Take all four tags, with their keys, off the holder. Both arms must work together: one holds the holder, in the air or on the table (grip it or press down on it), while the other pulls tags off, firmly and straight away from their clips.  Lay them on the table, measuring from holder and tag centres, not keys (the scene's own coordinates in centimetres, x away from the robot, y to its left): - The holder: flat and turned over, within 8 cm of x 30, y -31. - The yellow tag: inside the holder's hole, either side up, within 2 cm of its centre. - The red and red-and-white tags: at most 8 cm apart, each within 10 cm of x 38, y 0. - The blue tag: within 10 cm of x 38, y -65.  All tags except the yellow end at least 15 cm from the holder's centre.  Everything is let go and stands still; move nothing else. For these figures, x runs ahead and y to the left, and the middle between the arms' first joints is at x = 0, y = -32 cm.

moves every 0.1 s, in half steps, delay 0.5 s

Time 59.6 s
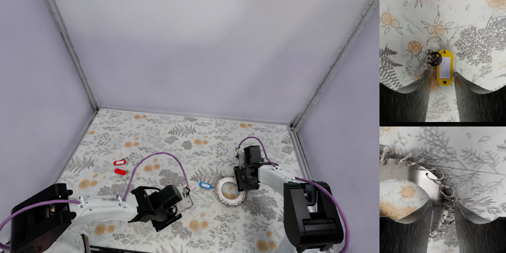C548 R564710350498593536599497514033 L482709314534592518545501410033

R494500500 L496502502
R494500500 L496502502
R494500500 L496502502
R494500500 L496502502
R494500500 L496502502
R494500500 L496502502
R494500500 L496502502
R494500500 L496502502
R494500500 L496502502
R494500500 L496502502
R494500500 L496502502
R494500500 L496502502
R494500500 L496502502
R494500500 L496496502
R494500500 L496490502
R494500500 L499480512
R494500500 L502468522
R494500500 L510466547500496504490
R494500500 L522464576502494502490
R494500500 L528468600504492500490
R494500500 L528472604506494500490
R494500500 L522476576506498500490
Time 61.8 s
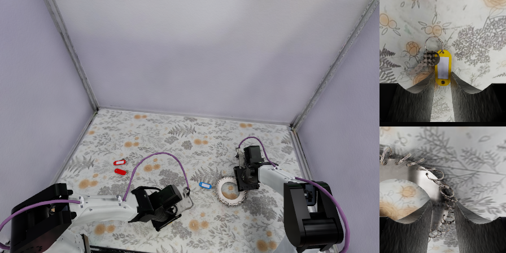C548 R564710350498593536599497514033 L482709314535592516544499410022

R494500500 L519474569506498498490
R494500500 L519474563
R494500500 L519474567
R494500500 L517474559
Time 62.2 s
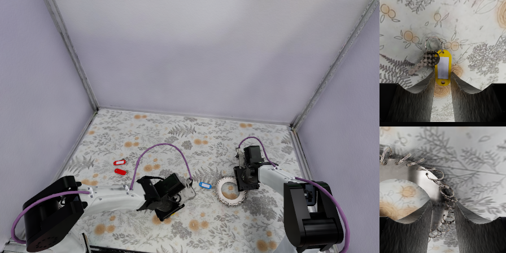C548 R564710350498593536599497514033 L484707323533593516547499412022

R494500500 L514478549504498500490
R494500500 L511480541
R494500500 L511482541
R494500500 L509482537
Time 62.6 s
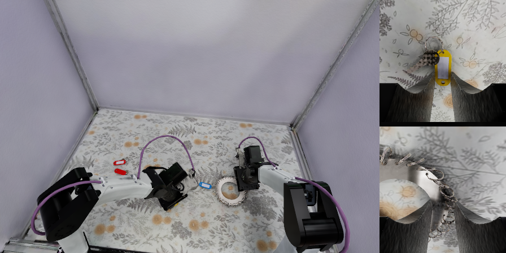C548 R564710350498593536599497514033 L487707332533593517548499412022

R494500500 L506484530506496498490
R494500500 L506486526506498498490
R494500500 L506492524506496498490
R494500500 L506494524506498498490
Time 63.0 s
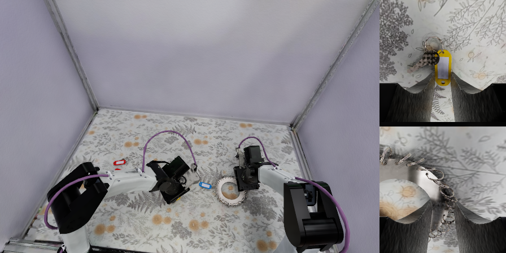C548 R564710350498593536599497514033 L489708337533593517548499412022

R494500500 L504496522506498498490
R494500500 L504496522506498500490
R494500500 L502496520
R494500500 L502496520
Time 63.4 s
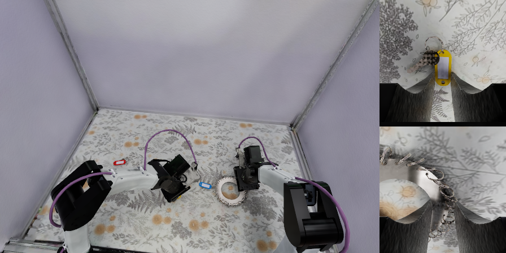C548 R564710350498593536599497514033 L489709339533593517549498413022

R494500500 L502496520
R494500500 L502496520
R494500500 L502496520
R494500500 L501496518
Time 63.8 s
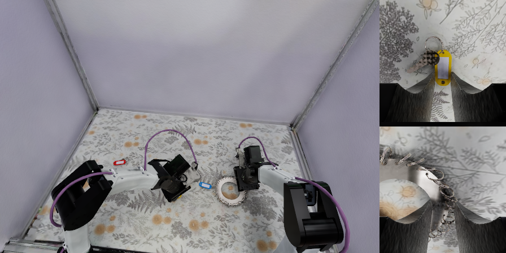C548 R564710350498593536599497514033 L490709339533593517548499413022

R494500500 L499496518
R494500500 L499496516
R494500500 L499496516
R494500500 L499496514
R494500500 L499496510
R494500500 L498496504
R494500500 L498496504
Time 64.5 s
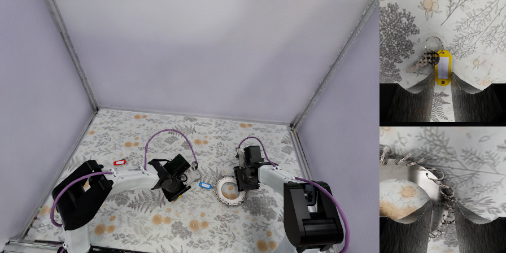C548 R564710350498593536599497514033 L490709340534593517548499413022

R494500500 L498496502
R494500500 L498496502
R494500500 L500496500
R494500500 L500496500
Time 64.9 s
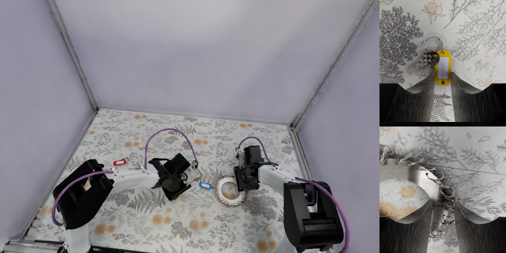C548 R564710350498593536599497514033 L490709341534592518549499413022

R494500500
R494500500
R494500500
R494500500
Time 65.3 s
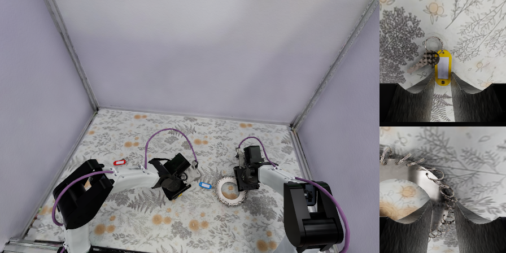C548 R564710350498593536599497514033 L490709341534592519549500413022

R494500500
R494500500 L500496498498500498526
R494500500 L500494498498500498526
R494500500 L502492498498500498523
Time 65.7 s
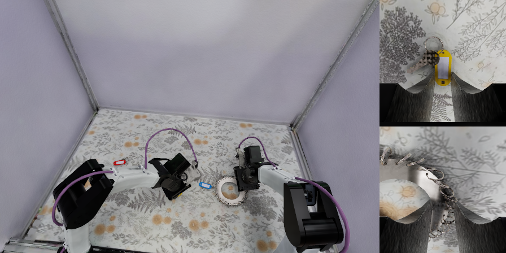C548 R564710350498593536599497514033 L490709342533592519549500413022

R494500500 L502490496
R494500500 L504484496
R494500500 L504478496
R494500500 L504458496
R494500500 L506438496
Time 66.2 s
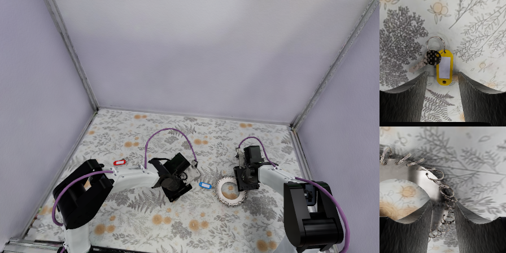C548 R564710350498593536599497514033 L490709342533592520550501413045

R494500500 L518432501500512494500
R494500500 L530430504501522490500
R494500500 L547448506501536488500
R494500500 L557468506499548486500
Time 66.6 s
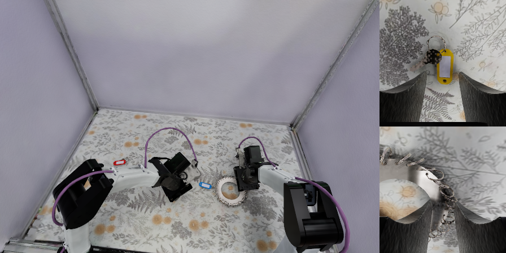C548 R564710350498593536599497514033 L490708342532593519550501413046

R494500500 L565486505497556486500
R494500500 L566506503493560487500
R494500500 L566516501493562489500
R494500500 L568510501493564487500
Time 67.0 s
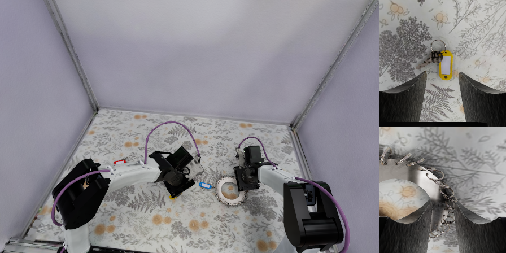C548 R564710350498593536599497514033 L493701345534592519546502411046

R494500500 L570504502495564484500
R494500500 L572500500495564482500
R494500500 L568502499493564485500
R494500500 L566506495493564485500
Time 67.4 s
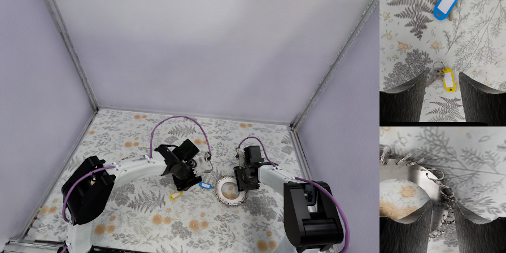C548 R564710350498593536599497514033 L502697349543589513525501403046

R494500500 L553512490491554487500
R494500500 L537520481489546491500
R494500500 L518526474487532493500
R494500500 L510528475490522495500
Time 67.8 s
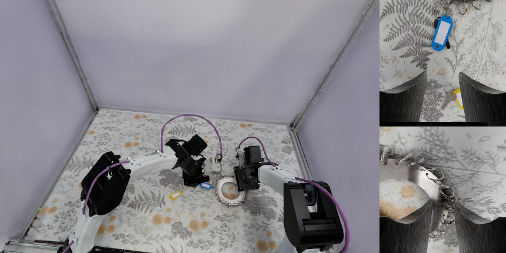C548 R564710350498593536599497514033 L513698353550587501499502400046

R494500500 L504530474490514495500
R494500500 L504530476490510495500
R494500500 L502534476490508495500
R494500500 L502536478490506495500
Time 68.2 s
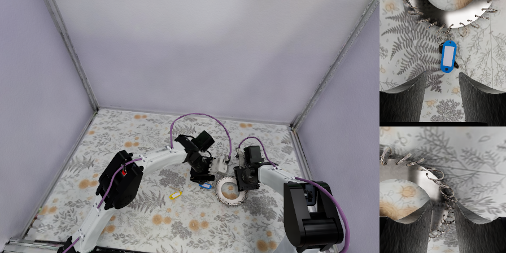C548 R564710350498593536599497514033 L521700356553584490476503403046

R494500500 L504536480490506495500
R494500500 L507534481490506495500
R494500500 L507530481490506495500
R494500500 L504528480490506495500
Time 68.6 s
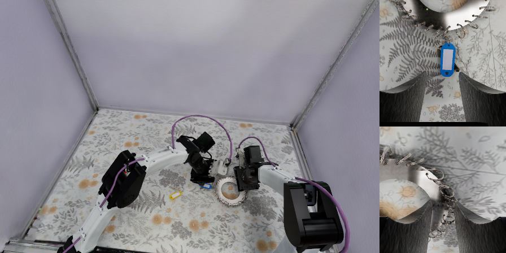C548 R564710350498593536599497514033 L522702355552584487471503404046

R494500500 L504526478490506495500
R494500500 L502522478490506495500
R494500500 L504518478490506495500
R494500500 L504516478490506497500
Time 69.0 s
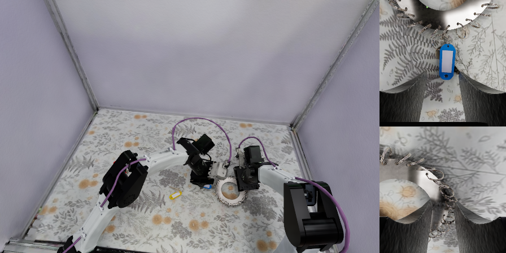C548 R564710350498593536599497514033 L522705355552584487471503404046

R494500500 L502516478490506497500
R494500500 L502516478490506497500
R494500500 L502514480490504497500
R494500500 L501512484492504499500
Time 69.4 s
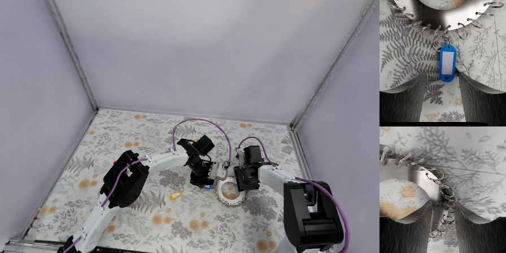C548 R564710350498593536599497514033 L522707355552584487471503404046

R494500500 L499510490
R494500500 L500506494
R494500500 L500506494
R494500500 L498508496
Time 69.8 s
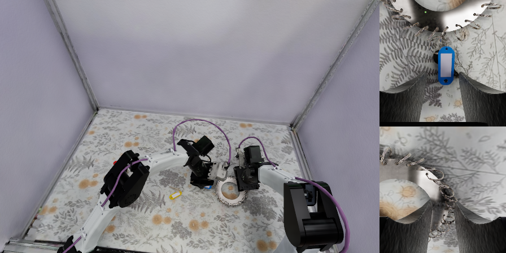C548 R564710350498593536599497514033 L522708354553583485470502405046

R494500500 L498506496
R494500500 L498506496
R494500500 L498506496
R494500500 L498506496
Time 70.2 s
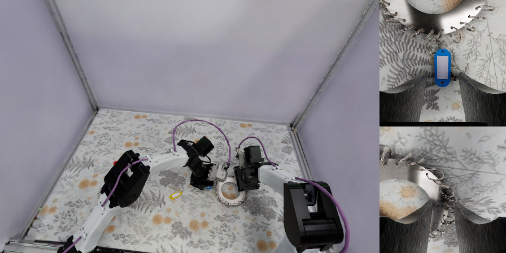C548 R564710350498593536599497514033 L522708353554582482469500405046

R494500500 L498506496
R494500500 L498506496
R494500500 L498506496
R494500500 L498506496
R494500500 L498502498500500500500
R494500500 L498500500
R494500500 L498500500500500500460
R494500500 L498500500500500500460
R494500500 L496500500500500500467
R494500500 L496500498500498502480
R494500500 L496500498500498502480
R494500500 L496500498500498502480
R494500500 L488498501
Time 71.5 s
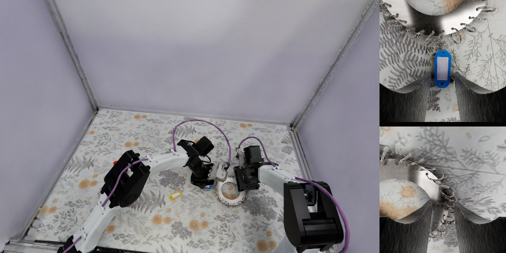C548 R564710350498593536599497514033 L523708353555582482468501405028

R494500500 L482498503
R494500500 L455494510
R494500500 L427490516
R494500500 L402482524
R494500500 L376476532501496510490
L364472537501492516490
R504500504 L357464541502488520490
R510500505 L365456545506486522490
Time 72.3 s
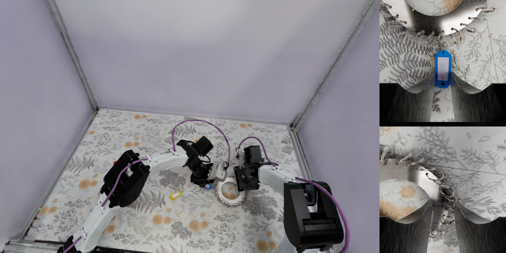C548 R564710350497593536599497514033 L523708353557580481467501406022

R504500506 L410450531511494511490
R502500506 L449444516512502505490
R502500506 L467440511514504501490
R502500506 L475438516516504499490
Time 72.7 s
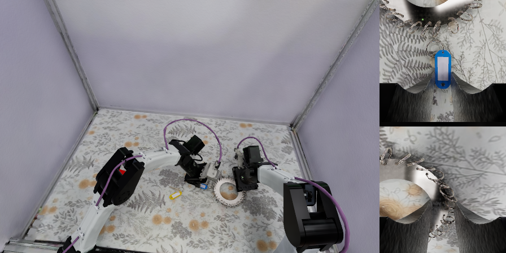C548 R563710350495594534599500516033 L514708354559577477465499406022

R502500506 L472430524518502497490
R502500506 L468422529518502495490
R502500506 L476424530520502494490
R502500506 L486426527519502492490
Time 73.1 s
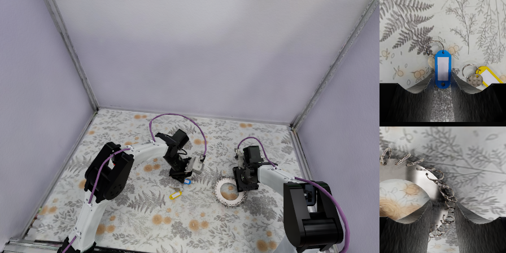C548 R563710350496594534599499515033 L500708358554581477470493405022

R502500506 L498432524519502492490
R502500506 L504434524519502492490
R502500506 L504434526521502492490
R502500506 L506434526521502492490
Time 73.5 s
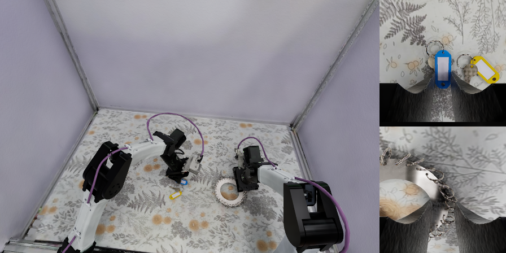C548 R563710350496594534599499515033 L496707357552582475470491405022

R502500506 L506438526521500490490
R502500506 L506448522517500493490
R500500506 L505468518512500495490
R502500506 L501492510
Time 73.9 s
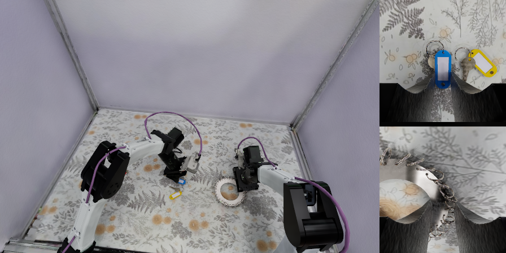C548 R563710350496594534599499515033 L494706357551582475469490405022

R502500506 L500508506
R500500506 L500512500
R500500506 L500510500
R500500506 L500510500
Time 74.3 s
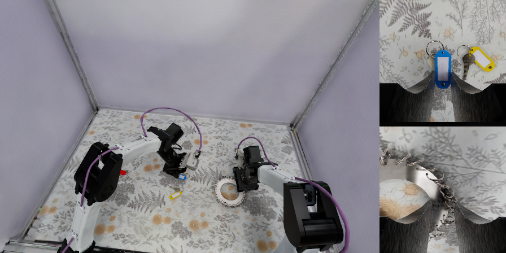C548 R563710350496594534599499515033 L494698359554582481468499405022

R500500506 L500510500
R500500506 L500510500
R500500506 L500510500
R500500506 L500510500
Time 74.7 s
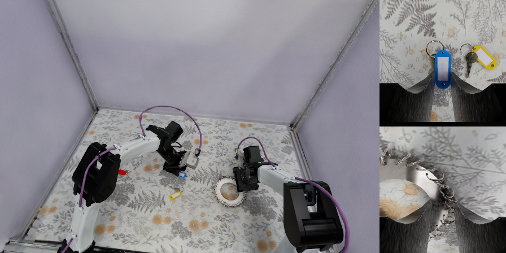C548 R563710350496594534599499515033 L494697360554582483468501405022

R500500506 L500508500
R500500506 L502506500
R500500506
R500500506
R500500506
R504492506 L514498499500496498490
R506484506 L526498498500492496490
R515468511 L556496496499484492490
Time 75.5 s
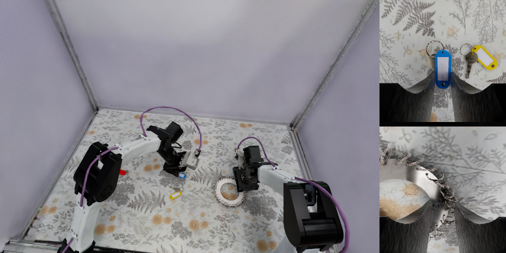C548 R563710350496594534599499515033 L494698360554582482468500405022

R522452518 L582494492499478490490
R516448523 L579496490499480490490
R521442557512494503490 L587496487499478490490
R523438592521490506490 L588496495499472490490
R523438609525490508490 L578496502501472490490
R526438624529490510490 L583494503501472490490
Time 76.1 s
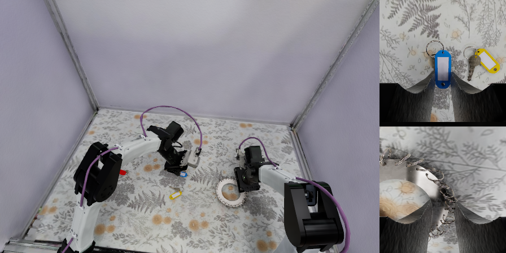C548 R566710348498595532599498514033 L497697361556582485473501404022

R524440628529488512490 L585492505501472488490
R527444632529486512490 L591490503503472488490
R529444636531486514490 L594490501503470486490
R529444634531486514490 L594488499503470486490
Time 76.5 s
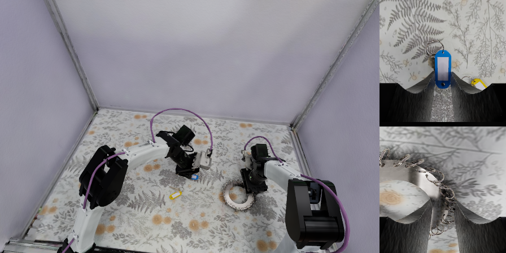C548 R573708346502598522599495513033 L509697358560579489480501402022

R525442634531484514490 L593484503503470486490
R527440636531484514490 L595484507505468486490
R527440636531484514490 L595482507505468486490
R526440630531484514490 L593484505505468486490
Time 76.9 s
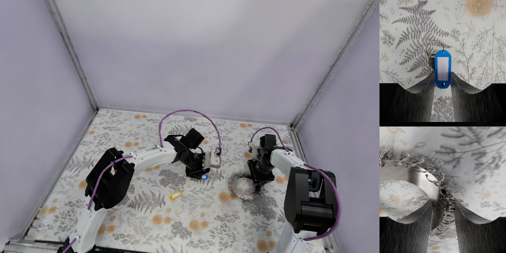C548 R583706356503598521599494513033 L519698358564577495492501400022

R528438630531484514490 L596484502503468484490
R528438628529484512490 L600482502503466484490
R519438619529486512490 L591482505505470484490
R506440602529488512490 L593480503505468484490
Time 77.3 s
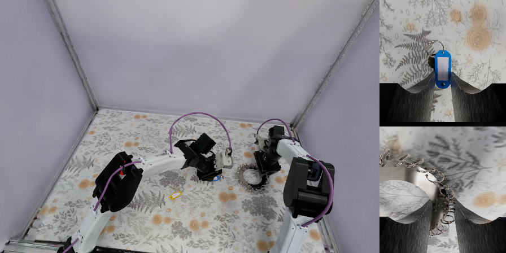C548 R592706367502598521599495516033 L531697357567574503503501400022

R493442583527488512490 L594480503505466482490
R484442574527490512490 L589480503505470484490
R480442572531490512490 L585488503503470484490
R477442566531492512490 L576494502503472486490
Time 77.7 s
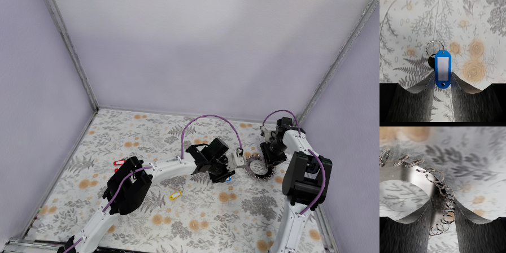C548 R602705379500598522598495519033 L544697356569572512515501401022

R475442564533492511490 L562498499503476488490
R475442568533494511490 L538514499501480492490
R475444570535494509490 L520522498500484496490
R476442572535494509490 L516522503502488494490
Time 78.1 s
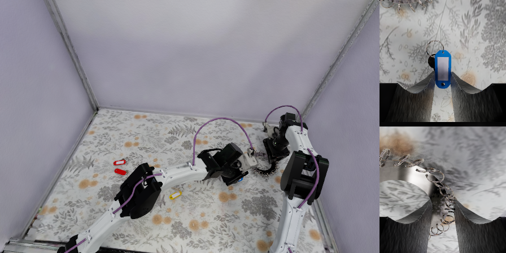C548 R605704384499598520598496521033 L557696355571568521527501404022

R477448566533496509490 L516516505504490494490
R482456558529496508490 L518512503505494492490
R487468541523498506490 L518510501505494492490
R490476525514498503490 L516512499503496492490
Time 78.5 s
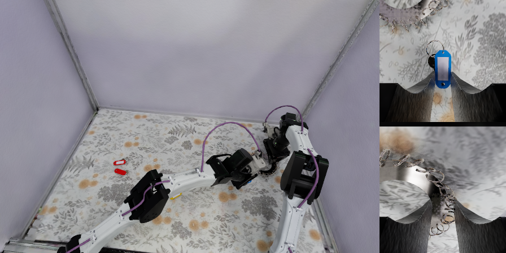C548 R605704383498598519598498522033 L565698354571565526534500406022

R493480513508500501490 L514520497504496494490
R496482506 L512522495504496496490
R496484502 L512522495502496496490
R498484500 L512520495502496496490
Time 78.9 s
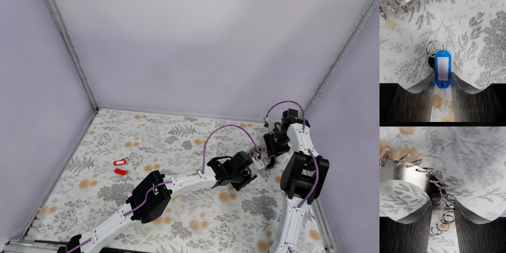C548 R604700389495596529597498523033 L565702355570566528537500407022

R498486500 L512514495504496496490
R500488500 L512508495504496494490
R502494498 L512506495504496494490
R502502498 L510504495504496494490
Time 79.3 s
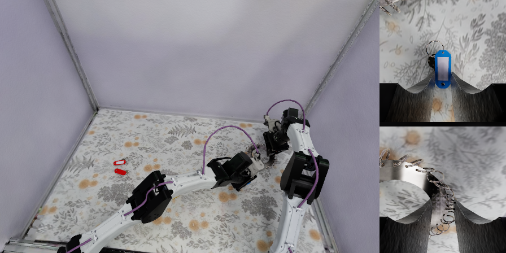C548 R604700391493594532597499524033 L566703355571565528537500407022

R502504496 L511498493504498494490
R502506496 L511496493504498494490
R502504496 L508496495
R502504496 L504496496
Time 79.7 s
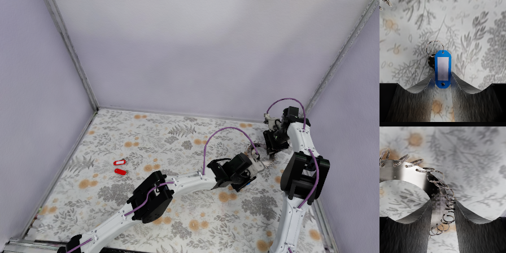C548 R603697392493594534597499524033 L566705355571565528537500407022

R502504496 L502498494
R502504496 L498498494
R502504496 L498498494
R502504498 L496498496
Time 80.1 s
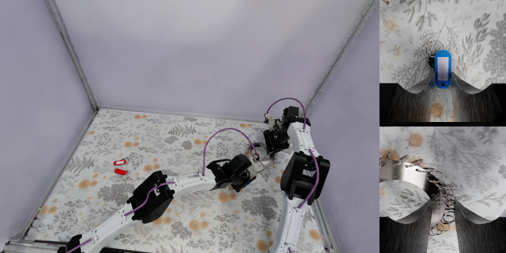C548 R603697392493594534597499523033 L566706356572563530538500408022

R502504498 L496498496
R502504498 L496498496
R502504498 L496498496
R502504498 L496498498
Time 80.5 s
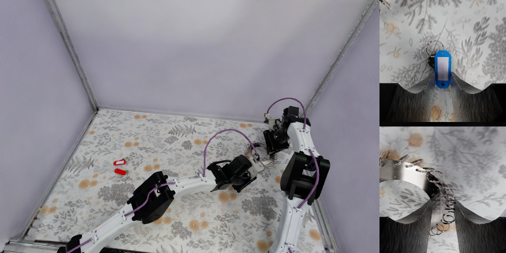C548 R603697392493594534597499523033 L567706356572562531539501408022

R502504498 L496498498
L496498498
L496498498
hold
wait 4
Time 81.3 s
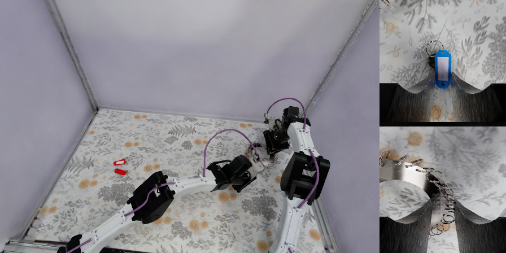C548 R603697392494594534597498523033 L567706355572562531539501408022

L502496502500500500526
L502494502500500500526
L502492502500500500523
L508482505
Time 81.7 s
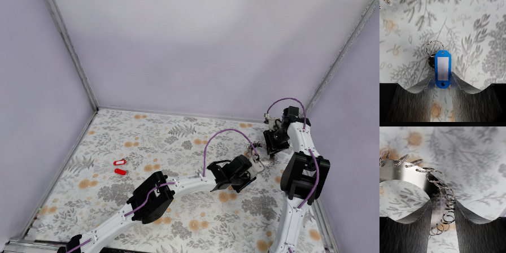C548 R603697392494594534597498523033 L567706355571563531539501408022

R490498499500498506490 L510474505504500494500
R480494500503498510490 L510466505504500494500
R452484498504498526490 L507442508501500492500
R424474498507496540490 L503416510501500490500
R403464496508496550490 L489394515496502478514
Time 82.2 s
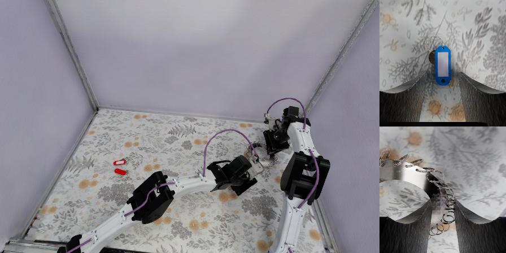C548 R603697392494594534597498523033 L565707355570565530539500408046

R393456494508496556490 L481372520495502466514
R401452494510496549490 L478374526495502462511
R401450496510496549490 L473374544494500452500
R401452496510496549490 L474382550494502446500
R406452499512496547490 L471402540490504449500
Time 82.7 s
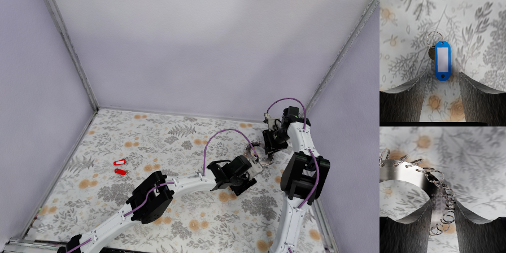C548 R600697392486593535597506523033 L564706354568568529539500408048

R404452502512496549490 L471398538490506447500
R402448504514496551490 L475386538492506444500
R406446507516496549490 L476384532494508444500
R404444506516496551490 L472376532494508444500
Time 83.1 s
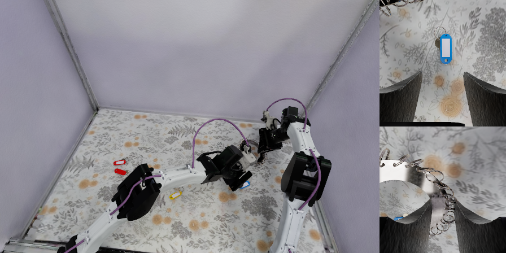C548 R589693391468588536594524524033 L556694355574563525539490409060

R402440508516494551490 L466376533493508442500
R406440507516494551490 L466384531494510446500
R406438507518494551490 L460386531494510446500
R406438503518494553490 L458384529496510446500
